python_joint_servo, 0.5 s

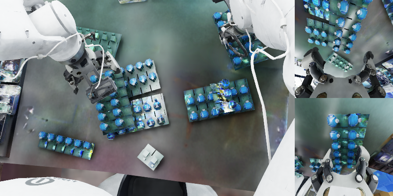R joints -158 66 112 -67 44 -4 32, 535 -292 69, 22 9 -97, 36 -93 0, 76. L joints -31 -89 64 -84 59 -34 20, 397 85 106, -13 -11 -99, -54 84 -3, 120. Camera 146 -200 843, 25 18 -95, 5 -98 -17
right.servo_j([-2.750, 1.149, 1.948, -1.171, 0.764, -0.073, 0.555])
right.gripper.move(0.076)
left.servo_j([-0.536, -1.549, 1.109, -1.459, 1.027, -0.593, 0.349])
left.gripper.move(0.120)

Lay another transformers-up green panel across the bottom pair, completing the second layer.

right.servo_j([-2.568, 1.138, 1.956, -1.389, 0.792, 0.040, 0.577])
right.gripper.move(0.035)
left.servo_j([-0.445, -1.501, 1.133, -1.294, 0.825, -0.640, 0.252])
